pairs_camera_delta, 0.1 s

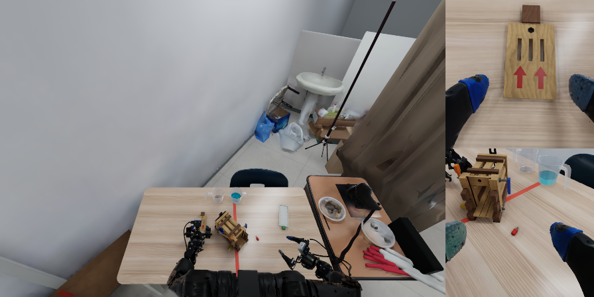R 317 495 971, -74 -31 60, 66 -53 53, 79. L -144 494 1182, 2 -10 100, 100 2 -2, 77. Camera 1221, 1 -71 -71

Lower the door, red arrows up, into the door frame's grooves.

R: position x=+0 y=+0 z=+0 rotation rx=+0.0 ry=+0.1 rz=+0.0 grip=+1 | L: position x=+0 y=+0 z=+0 rotation rx=+0.0 ry=+0.0 rz=+0.1 grip=+1
